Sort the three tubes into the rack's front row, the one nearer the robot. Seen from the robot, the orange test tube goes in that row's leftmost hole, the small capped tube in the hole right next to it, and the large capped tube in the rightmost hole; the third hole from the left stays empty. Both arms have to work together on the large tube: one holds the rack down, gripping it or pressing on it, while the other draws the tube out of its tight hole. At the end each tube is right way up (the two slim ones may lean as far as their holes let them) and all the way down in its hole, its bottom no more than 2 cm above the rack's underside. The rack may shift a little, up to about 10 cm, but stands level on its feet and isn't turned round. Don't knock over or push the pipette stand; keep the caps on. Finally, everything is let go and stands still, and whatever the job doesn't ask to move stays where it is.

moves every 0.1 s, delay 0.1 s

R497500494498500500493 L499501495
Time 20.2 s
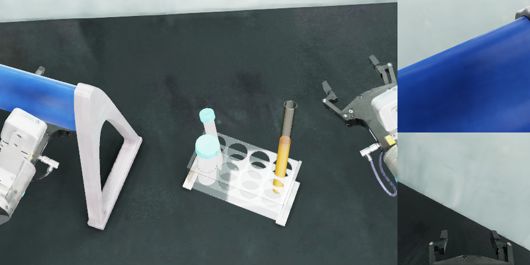C561 R558678377464509593586466537070e605655242 L452679373531509595588535468069e411653236

R495501487495500501493 L499503490
R491500476491500501478 L497505481500500500488
R489500468489501501482 L496506475500500500488
R488498471491500502488 L496506477499500500492
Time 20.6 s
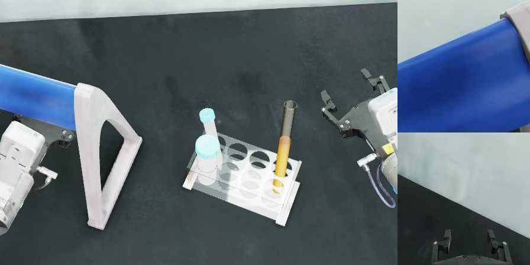C561 R556679372464516592587470539059e607654238 L452680369531509595588535468066e410653233

R488500470491500502483 L495504473499501500491
R488501468490500501485 L494502467499501500493
R487500468490500501490 L494503466498501500495
R487501468490500502494 L494499466497502500500
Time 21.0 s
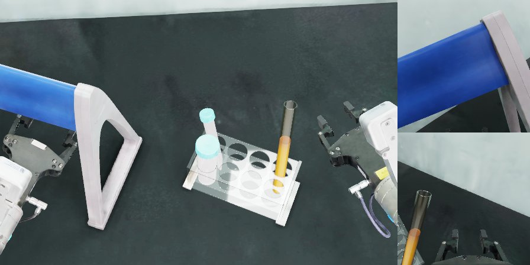C561 R550680358464530588588479543035e611652230 L450682357532510594588535467052e405649223

R487501466490500502500 L493495465496502500500
R488502468491500501500 L493495466497502500500
R487502468492500501500 L495495466496502500500
R487503466491500502500 L495494465495502500500
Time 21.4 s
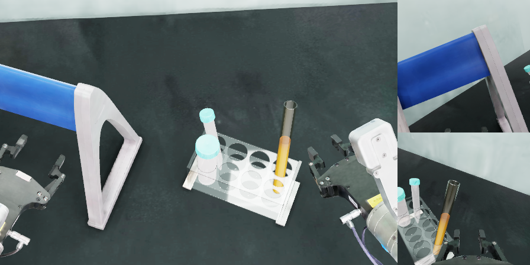C561 R545681345464541584588487545030e612651224 L447680344534514593587532463051e398641214

R487503467491500502500 L496494467496502500500
R487503468491500501500 L503496469495503500500
R486503467490500502500 L510496469494504500500
R488502472492500502500 L512495475495504500500
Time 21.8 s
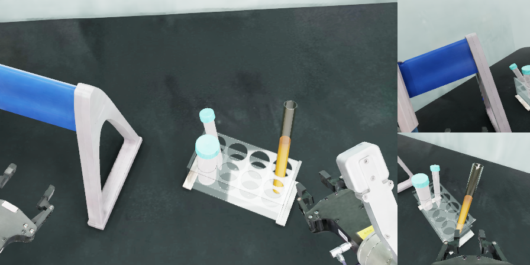C561 R540683332463552577589495546030e612651218 L447677331537520591586529459051e391629208

R492500481495500501500 L520497479493504499500
R494500486496501501500 L528497481492504499500
R496500490 L528496483494504499500
R497500495 L529496485494504499500
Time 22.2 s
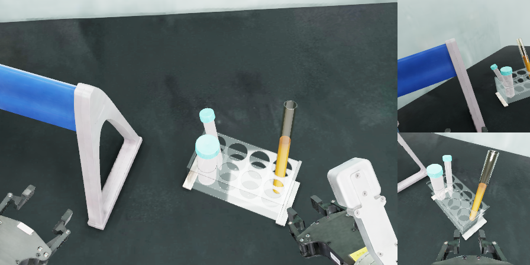C561 R537683324463557573589500546030e611652215 L455676323542528587584524452051e388623206

L532498484492504499500
L532495486493504499500
L533497493492505499500
L536501499491506498500
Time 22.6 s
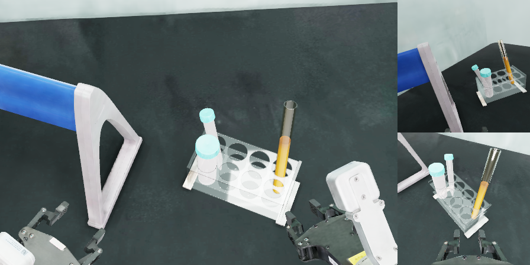C561 R537684324463557573589500545030e610652214 L467676317546537580581518445051e388623208

L527498502495504498500
L523501512495503498500
L524507518493504499500
L522505521494504498500
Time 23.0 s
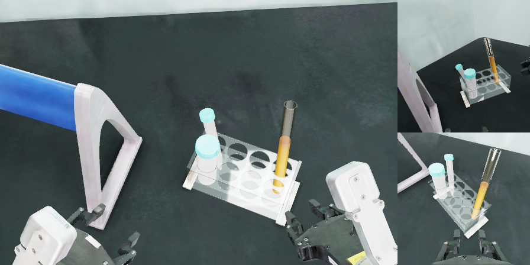C561 R537684324463557573589500545030e610652214 L477679318552546572578510438051e391631212

L517504519495503498500
L512505516496502499500
L510504514497502499500
L508503511497502499500
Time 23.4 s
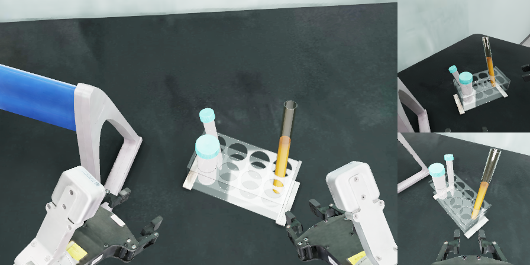C561 R537683324463557573589500545030e610652214 L484681324555550567575504434051e396640220

L506502509
L505502507498501500500
L505503506
L505502507499501500500
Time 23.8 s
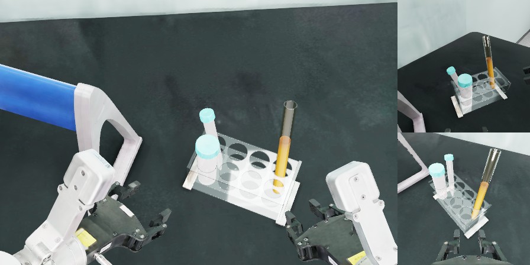C561 R537683324463557573589500545030e610652214 L486683327557552564574502433051e399643224

L505503506498501499500
L504502505
L502501503
hold
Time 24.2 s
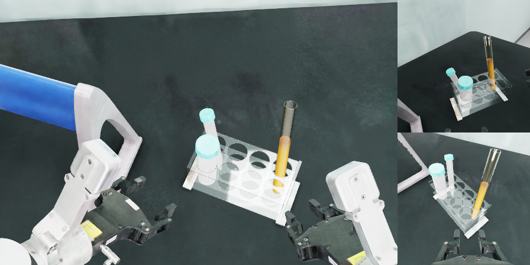C561 R537683324463557573589500545030e610652214 L488683329558553562573500432051e400645226

hold
hold
R498501505500499500494 L506501505501500499500
R495502511500498500494 L511502510502500498500
R491504520499496500481 L519504518504500496500
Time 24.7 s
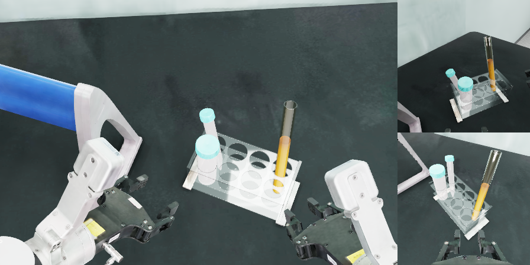C561 R536683325462557573589500546027e610652216 L489684331558552563573500432051e402646227

R487506527499495500484 L524506524505500495500
R489504526500497500490 L522505520504500496500
R489506524501497499493 L520504519503500497500
R488508522500497499494 L519504519503500498500
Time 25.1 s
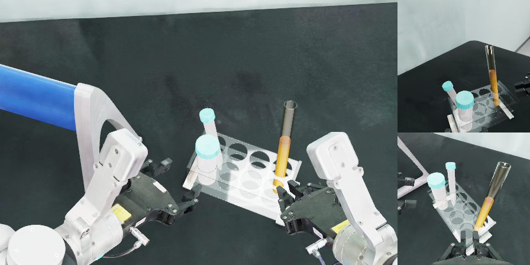C561 R531685334458557571586500551010e607655225 L497686338561545566573500432051e409652232

R490507520 L517503517
R492507516500499500496 L513502514
R494509511 L510501512
R496509508 L508502509
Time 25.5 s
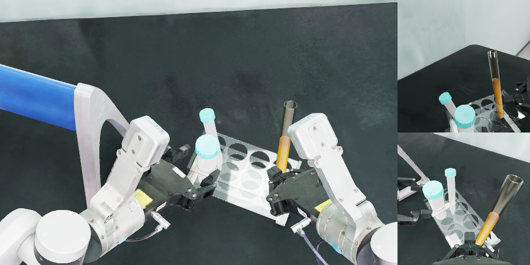C561 R528688340457557570585500553000e604657232 L503687344561543566573500432051e414655237

R496507507 L507502507
R498504504 L504501504
R499504503 L503500503
R498506503 L503501504
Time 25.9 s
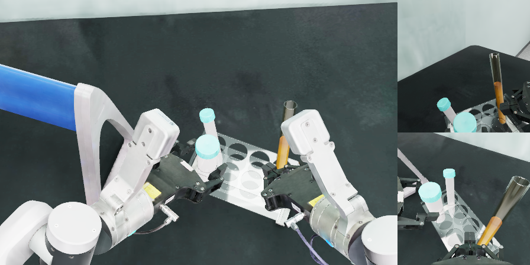C561 R526690343457557570585500553000e602658235 L506688347561543566573500432051e417656240

R498508503 L504501504
R498507502 L503501503
R500505501
R500504500
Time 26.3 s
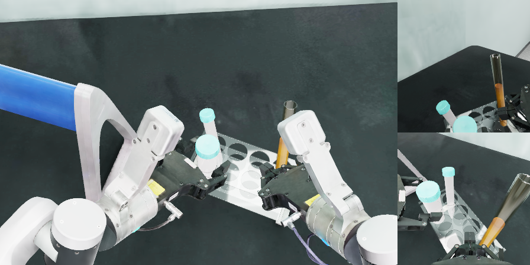C561 R526692344457557570585500553000e602658235 L507688348561543566573500432051e418656241

R500504500
R501504500
R501504499
R501504499
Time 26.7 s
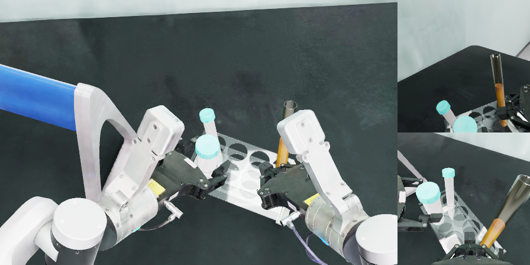C561 R525692345457557570585500553000e602658236 L507688348561543566573500432051e418656241

R501504499
R501504499
R501504499
R501504499
R501503499
R501503499
R501503499
R501503499
R501503499
R501503499 L500500500500500499460
R501503499 L500500500500500499460
R501503499 L499500500500500500460
R501503499 L500500500500500500472
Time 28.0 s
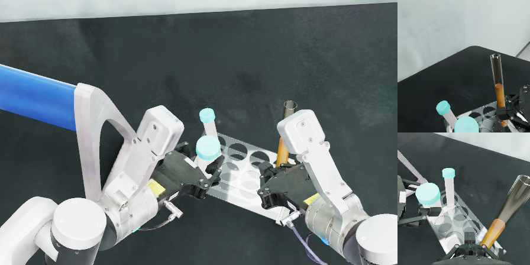C561 R525692345457557570585500553000e602658236 L507688348562542566573500432028e418656241

R501503499 L500500500500500500473
R501503499 L500500500500500500473
R501503499 L500495500
R501503499 L500490500
R501503499 L500479500
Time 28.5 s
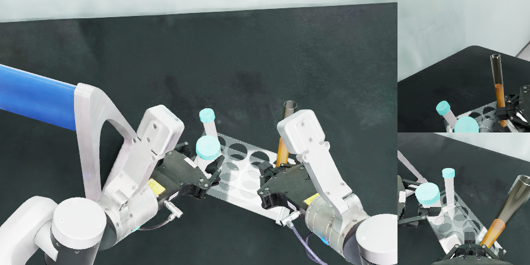C561 R525692345456557570585500553000e602658236 L507688348561543566573500432027e418656241

R501503499 L500470500
R501503499 L500463501
R501503499 L500462501
R501500498 L502469501
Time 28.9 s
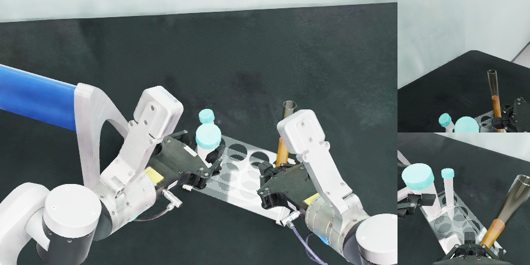C561 R525692345456557570585500553000e602658236 L507677348561543566573499432027e417656242

R501496498 L505476500
R506487491500496500500 L516487495
R510479484501492501500 L527494490
R518475482502489501514 L534500486
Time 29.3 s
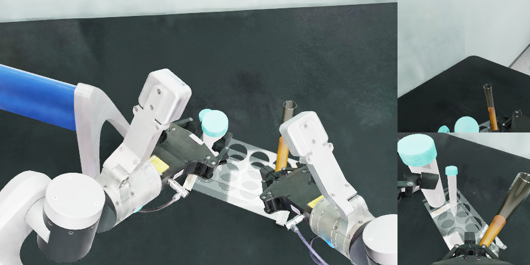C561 R526691342455558568584501555000e603657235 L509670347561543567574500433027e418656244

R522476480502487501507 L534501486
R522481485503490500505 L528501488
R525482491503491500511 L525501489
R528482492502489501513 L525502490
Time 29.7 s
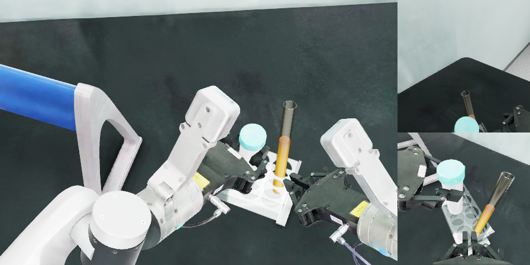C561 R534683334442556560572501569007e618645231 L522670342561542567574500432027e426659244

R532482497502491500510 L525502490
R529487499501493499517 L517502493
R523488500501493500515 L509502495
R520489501502494500511 L505502497
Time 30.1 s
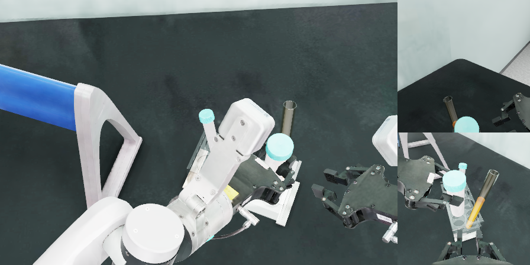C561 R544677332434554552563501578025e628634229 L530670339562542566573500432027e431661244

R516491501502496500500 L505501498
R512493500501497500500 L504501499
R509494500 L503501499
R508494501501498500506
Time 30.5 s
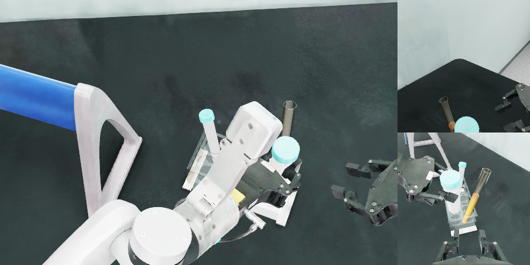C561 R550675332431554549558501581032e631629229 L531671338562542566573500432027e432662244

R506494500501497500506
R507494501
R506493501501498500500
R505494500501497501500
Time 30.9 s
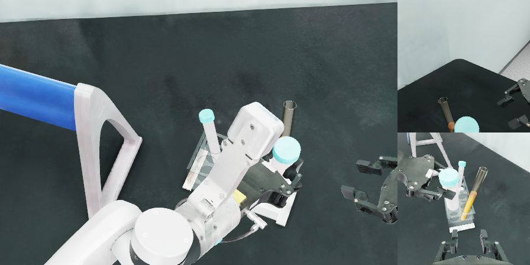C561 R553674331430554547556501583037e632626229 L532671338562542566573500432027e433662244

R503495501
R501496502
R499496501
R498496501
